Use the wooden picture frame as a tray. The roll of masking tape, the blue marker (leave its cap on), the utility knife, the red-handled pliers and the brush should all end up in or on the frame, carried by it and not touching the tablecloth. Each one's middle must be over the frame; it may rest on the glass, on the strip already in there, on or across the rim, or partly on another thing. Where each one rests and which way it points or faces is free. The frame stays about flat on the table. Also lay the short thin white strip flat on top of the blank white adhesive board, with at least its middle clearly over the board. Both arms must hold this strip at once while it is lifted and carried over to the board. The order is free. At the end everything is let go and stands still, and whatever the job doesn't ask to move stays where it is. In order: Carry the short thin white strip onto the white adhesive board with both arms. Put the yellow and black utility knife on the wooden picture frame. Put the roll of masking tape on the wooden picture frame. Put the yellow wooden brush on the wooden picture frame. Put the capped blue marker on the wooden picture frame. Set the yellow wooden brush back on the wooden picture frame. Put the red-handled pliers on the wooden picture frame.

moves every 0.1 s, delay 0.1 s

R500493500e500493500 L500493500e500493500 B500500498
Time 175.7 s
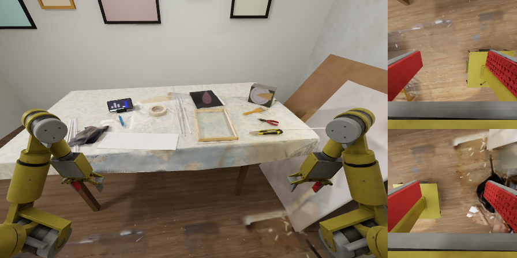C538 R609648338500600502600500497085e620619292 L394649338500600501600500497085e381620293 E500536

R500485501e500486501 L503487499e501487500
R501483502e499481498 L503485500e502483497
R501481501e499479498 L503483499e501481497
R500480501e500480500 L503483499e501482498
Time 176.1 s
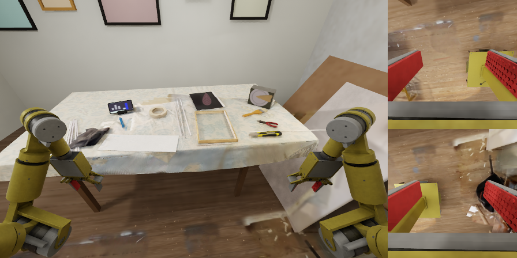C537 R607648341500600502600500498084e619619296 L392649341500600501600500498084e379619296 E500536

R500481502e499480498 L503484500e502482497
R501481501e499479497 L503483499e502480496
R501481501e500480499 L503483498e501481498
R501482501e499480497 L503484500e501481496
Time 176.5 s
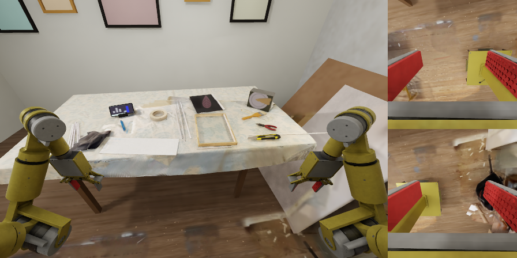C537 R610646337500600502600500496084e621618293 L395647341500600501600500496084e382618296 E500536

R501480501e499479497 L503483499e502480496
R500481501e499480498 L503483499e502481497
R500482501e499480496 L503483500e502481496
R501481501e499478496 L503482499e502479495
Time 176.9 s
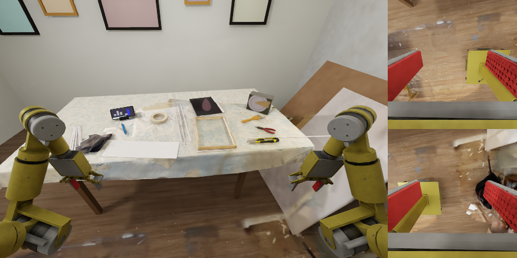C537 R608646340500600502600500497084e619618296 L392646342500600501600500497084e380618298 E500536

R501481501e499479498 L504483499e501481496
R500480501e499480500 L504483499e501482498
R500482502e499480498 L503484500e502482496
R501481500e499479497 L503483498e502481496
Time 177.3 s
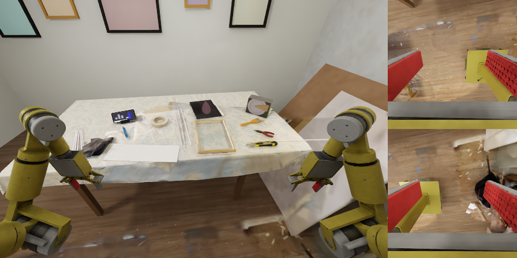C537 R603645342500600502600500497084e614617297 L387646345500600501600500497084e374617300 E500536

R501487500e500486499 L503489498e501488497
R501495502e499493497 L503497500e501494496
R501496500e499496499 L503499498e501497498
Re500499501 L503501499e501501499
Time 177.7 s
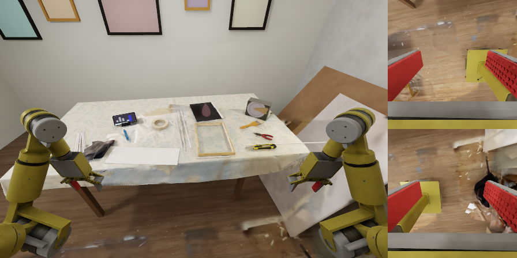C537 R607647340500600502600500497084e618619295 L391648341500600501600500497084e379619296 E500536

Re500499501 L504501499e501500500
Re500499501 L503501499e501500500
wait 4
B505501500
B510502500
B515502500
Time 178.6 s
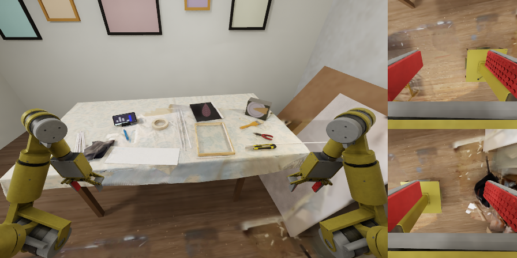C537 R607647340500600502600500497084e618619295 L391649341500600501600500497084e379619296 E500536

B518503500
B519503500
B519504500
B519504500
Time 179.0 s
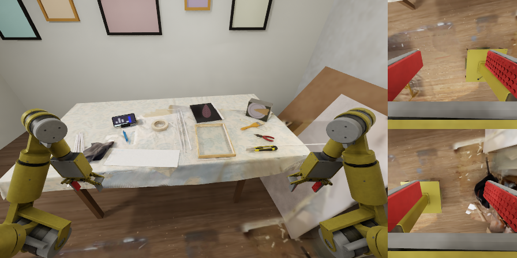C537 R609648337500600502600500497084e620620292 L394650339500600501600500496084e381620294 E500536

B519504500
B519504500
B519504500
B519504500
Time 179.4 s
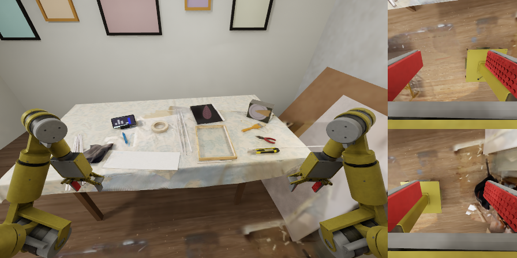C537 R606647338500600502600500495084e617619292 L391649343500600501600500495084e377619298 E500536

B519504500
B519503500
B519503500
B519503499
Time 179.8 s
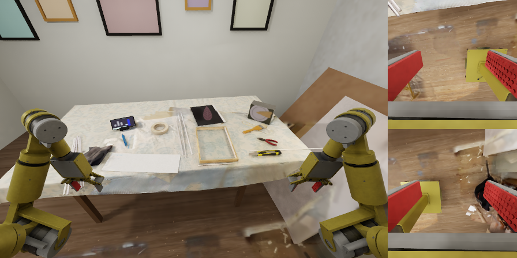C538 R608648338500600502600500497084e620619293 L393649340500600501600500497084e380620295 E500536

B519504499
B519504500
B519504500
B519504500
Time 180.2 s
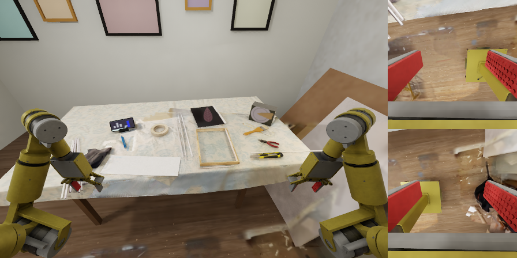C537 R608648338500600502600500497084e619620292 L393650340500600501600500496084e380620295 E500536

B519504500
B519504500
B519504500
B519503500
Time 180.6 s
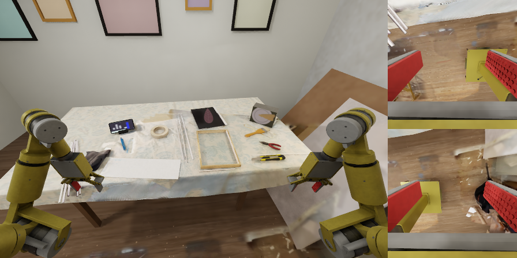C538 R604652339500600502600500497084e615624294 L388654341500600501600500496084e375624296 E500536

B519503500
B519503500
B519504500
B519504500
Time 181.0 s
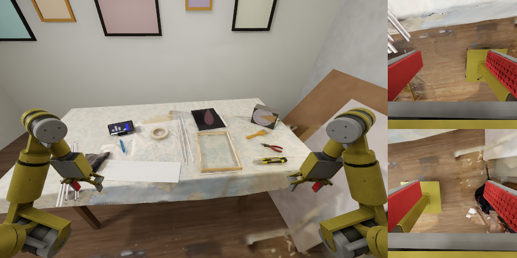C537 R608649337500600502600500496084e619621292 L393650340500600501600500496084e379621295 E500536

B519504500
B519504500
B519504500
B519504500
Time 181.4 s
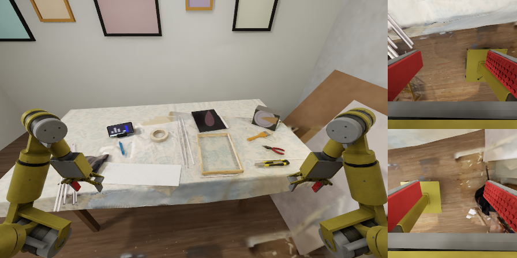C538 R607650338500600502600500497084e618622293 L392651340500600501600500496084e379622295 E500536

B519504500
B519504500
B519504500
B519503500
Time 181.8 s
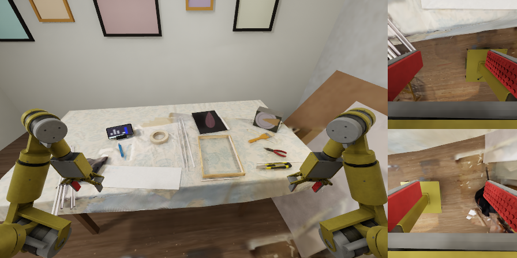C537 R607644341500600502600500497084e618615296 L392645343500600501600500496084e379616298 E500536

B519503500
B519503500
B519504500
B519504500
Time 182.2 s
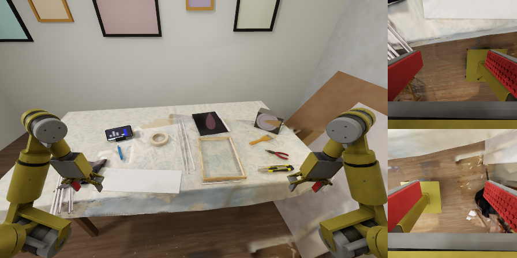C536 R608647341500600502600500496084e619618296 L393648344500600501600500496084e379618299 E500536

B519504500
B519504500
B519504500
B519504500
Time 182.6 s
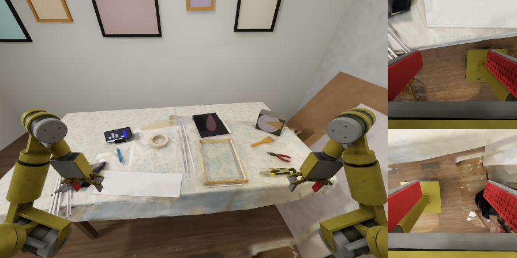C538 R608650339500600502600500497084e619621293 L393651340500600501600500496084e380622295 E500536

B519504500
B519504500
B519504500
B519503500
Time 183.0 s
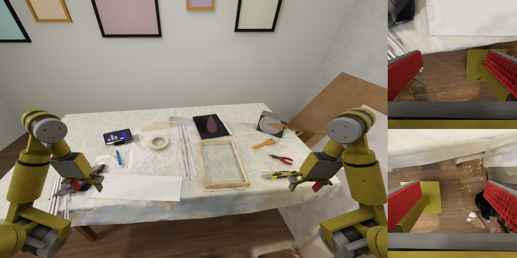C536 R606646341500600502600500497084e618617296 L391647343500600501600500497084e378618297 E500536

B519503500
B519503500
B520504500
B520504500
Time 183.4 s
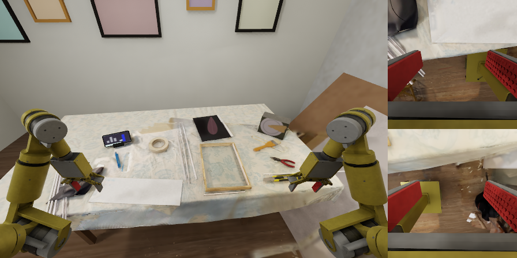C537 R609645341500600502600500497084e620616295 L394646342500600501600500497084e381617297 E500536

B519504500
B519504500
B519504500
B519504500
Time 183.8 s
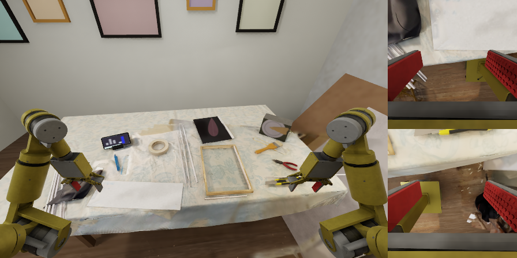C537 R608648339500600502600500497084e620620294 L393650341500600501600500496084e380620296 E500536

B519504500
B519504500
B519504500
B519504500
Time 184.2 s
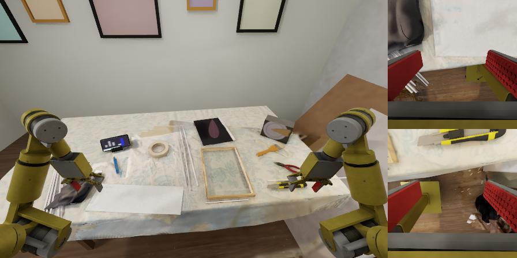C537 R608647342500600502600500498084e620618297 L393648342500600501600500497084e380618297 E500536

B519503500
B519503500
B519503500
B519504500
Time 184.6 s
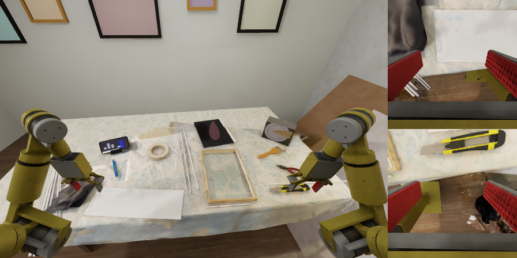C537 R611651338500600502600500497084e622622293 L395652338500600501600500497084e383623293 E500536

B519504500
B514503500
B509502500
B505502500
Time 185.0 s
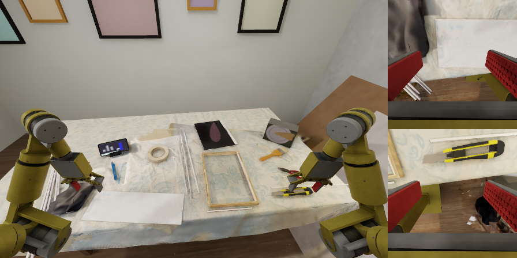C537 R607647343500600502600500497084e618618297 L391648345500600501600500496084e378618300 E500536

hold
hold
hold
hold
E500597
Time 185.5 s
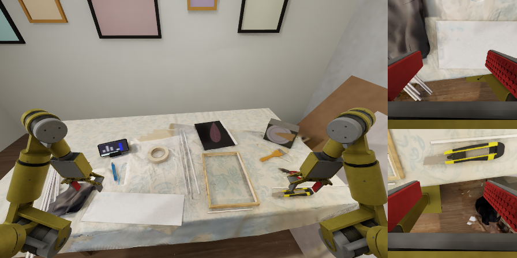C537 R607647343500600502600500497084e618618297 L391648345500600501600500496084e378618300 E500538

E500597
E500553
E500512
hold
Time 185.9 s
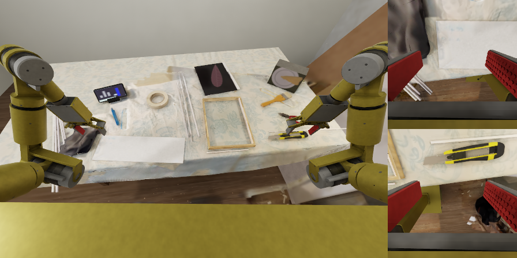C557 R609643338500600502600500498084e620615292 L393645337500600501600500498084e381615291 E500555

hold
R498500500500502500466 L503499500500501500465
R496500500499504500466 L506499500500502500465
R485500498497512500474 L520500499502506500472
R475500497495520501494e477497508 L533500498503510500492
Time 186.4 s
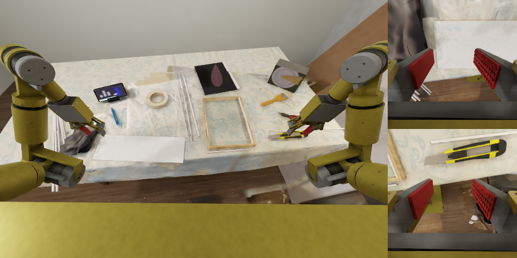C557 R607643337500600501600500491050e617615293 L396644337500600501600500494050e382615291 E500555

R463499496494528503507e466496509 L549500498504514499506e513502502
R457499495492535503500 L559500498505517499500e515501504
R451499494492538505500 L563500496505520499500
R451499494493538506500 L564499496505520498500
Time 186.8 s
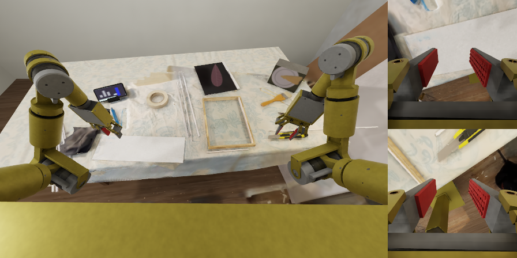C557 R591644335495600492584500446049e602614296 L417645336502600508596500472047e389616293 E500555

R450499494494538507500e461500494 L566499496505520497500
R449499495495539508500e465502490 L565499496505520497500
R455506495496535508500 L565499496505519497500
R460513495497531508500 L564500496504519497500e518491509
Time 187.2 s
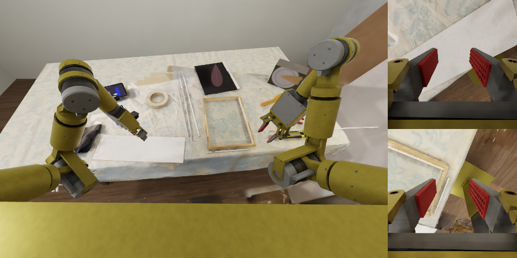C557 R571643334479597491539500408049e585615293 L446645335509599514584500445047e400616295 E500555

R471521496498522506500 L564500496504519497500e518489510
R480527496499514504500e505523475 L563499497504519497500
R491521496500506502500e518519484 L564499496504519496500
R500512497 L563499496503519496500
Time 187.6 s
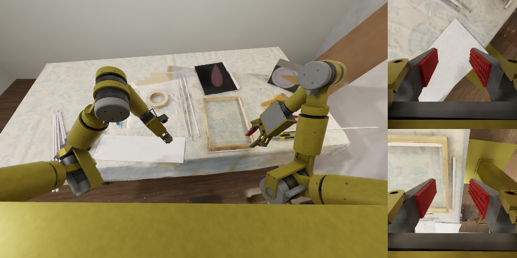C557 R559652332469595497509500400049e579621283 L474645333519597516564500423047e409612298 E500555

R501505499 L563499497503519496500
L565499497503519496500
Re520503503 L563499496502519496500
Re525504504 L563499496502519495500
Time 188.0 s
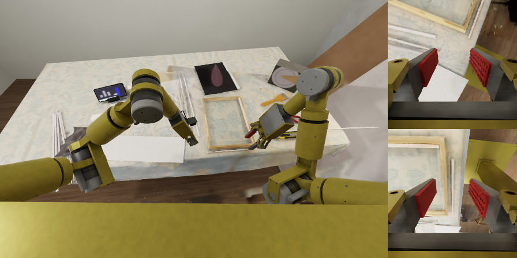C557 R559654332469595498509500400049e582623282 L502645332530595513539500408047e420607300 E500555

R503500500 L559499496501517495500
L553500497501515496500e522478506
Re522502503 L538504498501511497500e514483505
Re528502504 L523508500500507498500
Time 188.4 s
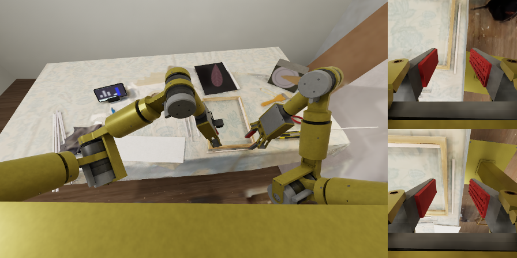C557 R559654332469595498509501400049e587624282 L527645331539592506514500401047e430600302 E500555

L510509500500503499500
L502505500
Re517500503 L501502499
Re517500503
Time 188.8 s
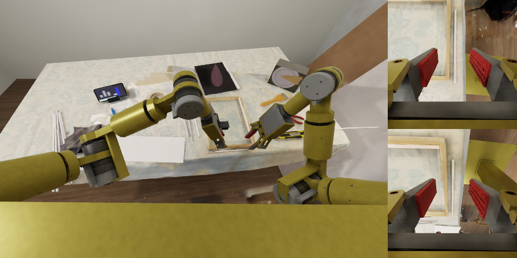C557 R560654332469595498509500400049e591625283 L531648331540592504510500400047e431599302 E500555

hold
hold
hold
hold
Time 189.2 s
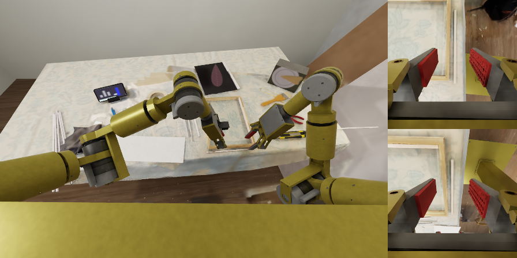C557 R560654332469595497509500400049e594625283 L531648330540592504510500400047e431599302 E500555

hold
hold
hold
hold
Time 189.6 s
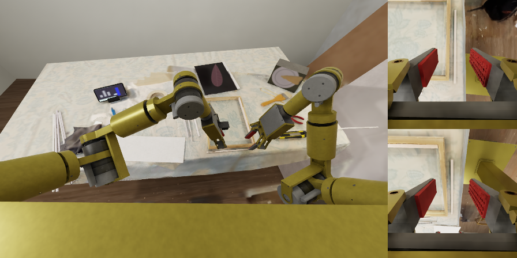C557 R560654332469595497509500400049e595625283 L531648330540592504510500400047e431599302 E500555

hold
R499500500500501500471 L497506499500500501472
R500500500500501500471 L493511498499500503472
R499505498500500500480e513502498 L484520493499501506480
R498511496e516505494 L477527490499501509500
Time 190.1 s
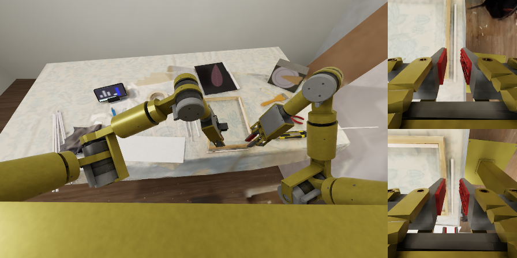C557 R559654332469595498508500400018e596625283 L529652330537593504509500400017e431600301 E500555

R500519493499500499505 L480528491499500508505
R498525491 L485527493500500506500
R499522494 L492521496500500503500
R500517497 L498514499e503512490
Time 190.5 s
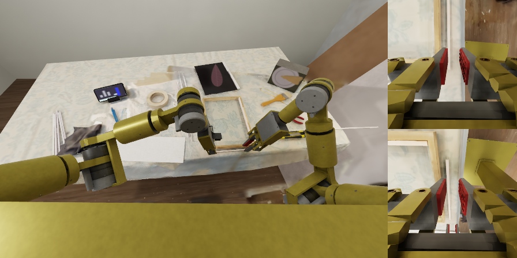C557 R558662329469595497509500400019e600629279 L522663326528596503509500400017e430603300 E500555

R500510501 L499508502e505510490
R500505504e509499501 L500504503
R500502506e509498503 L500502504
R501502505 L499502505
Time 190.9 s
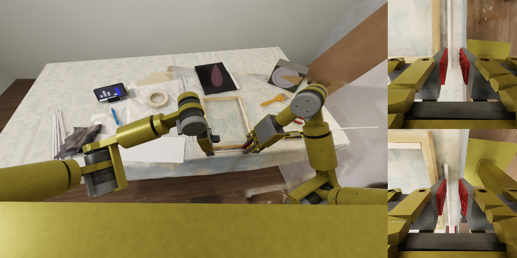C557 R558667330469595497509499400019e603630277 L521667327527596503509500400017e430606297 E500555

R500501503 L500501503
hold
hold
hold
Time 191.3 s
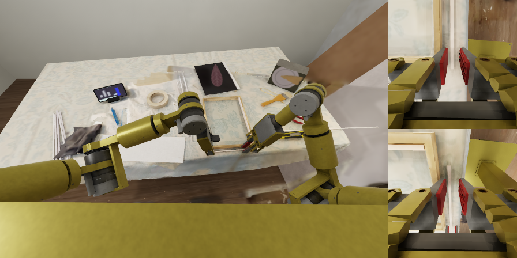C557 R558667331469595497509499400019e603629277 L520668328527596503509500400017e430606298 E500555

R500502501 L500501501
R500504502 L500503502
R500504501 L500504501
R500503500 L500504500
R500503500 L500503500
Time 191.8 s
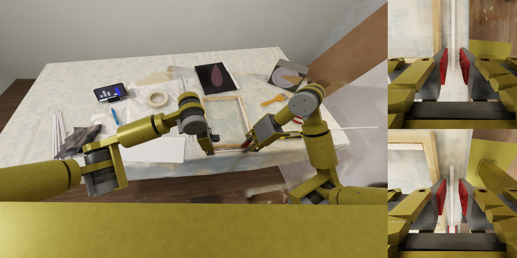C557 R558668332469595497509500400019e604630277 L521668328527596503509500400017e430606297 E500555

R500502500 L499503500e504504494
R500502500 L500502500e504505494
R500502500 L501502498
R500500500 L500500499
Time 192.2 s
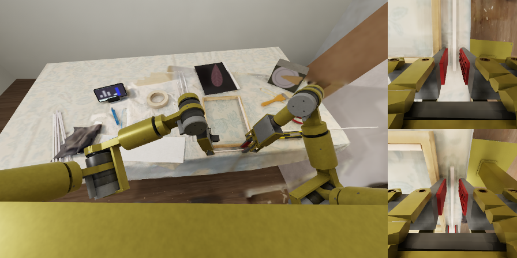C557 R558669332469595497509500400019e604630277 L520669329527596503509501400017e431607296 E500555

R500498500e505499500 L500498500
R500499500500500500481e505500500 L500499500500500500482
R501500500500500500481 L500500500500500500482
R500500500500500500490 L500500500500500500490
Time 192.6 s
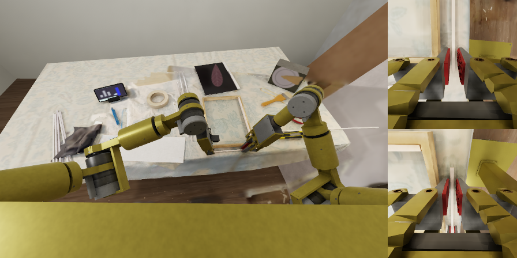C557 R558669332469595497508500400007e605630277 L521669328527596502509500400007e431607296 E500555

hold
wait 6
R500496500500500500506 L500496500500500500506
R500493500 L500493500
R500483500 L500483500
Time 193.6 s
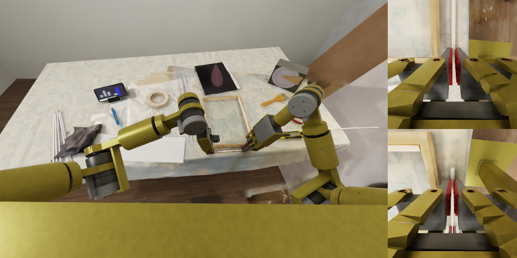C557 R558669331469595497508499400004e605629277 L521669328527596502509500400004e431607296 E500555

R500474500 L500474500
R498478501 L499478501
R497484502 L498484502
R485492501501501501500 L486492502
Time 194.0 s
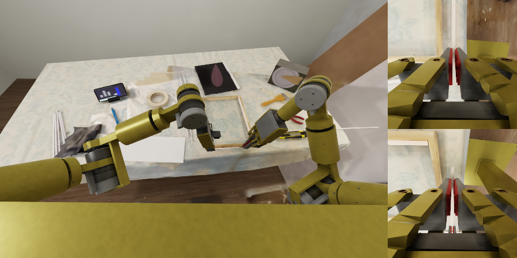C557 R558660331469595497509499400004e602627281 L521660328527596503509500400004e431604299 E500555

R474498501 L475498503500502500500
R458499501500502500500 L457501504
R444499501e477493509 L443501505500502500500
R436499500500502500500e477490511 L437501505500503500500
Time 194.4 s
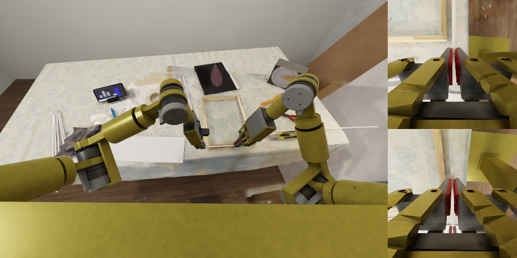C557 R544659332469595498506500400004e595625283 L507659330527596502506501400004e421607300 E500555

R435500501500503500500 L433501505500503500500
R433499501 L432500506500502500500
R432499500500502500500 L432500506500502501500e454512488
R433499500500503500500e473478515 L432501506500502501500e455510486
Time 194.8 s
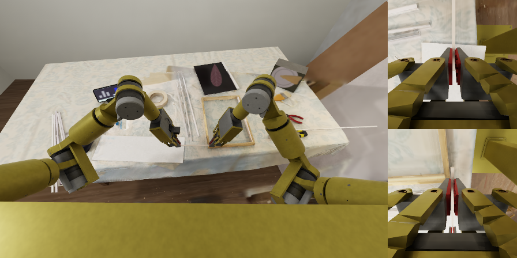C557 R516659332468595499502499400004e582620287 L478658332527596501502501400004e398612298 E500555

R433499500e479472521 L433501505500502500500
R440501502500502499500 L437503505500502500500
R445502501 L442505505500502500500
R464508501501501499500e495472521 L459509504
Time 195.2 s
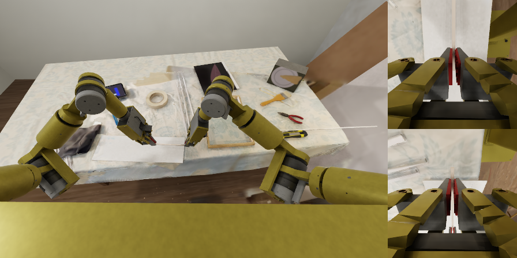C557 R488660333469595500497499400004e573610294 L451659333526596500497500400004e380614292 E500555

R478512502 L474513502
R490514501 L487515500
R498514500 L496515500
R500511500 L499511500
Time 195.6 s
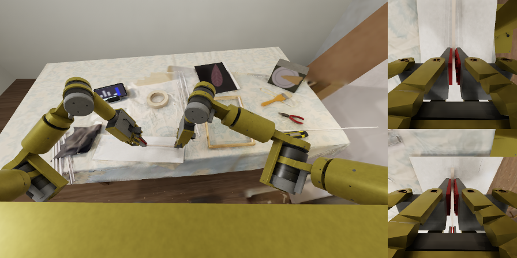C557 R479665333469595501497500400004e571603299 L442664334527596500497501400004e371615288 E500555

R500508500 L499508499
R500505500 L500505499
R500503500 L500503500
hold
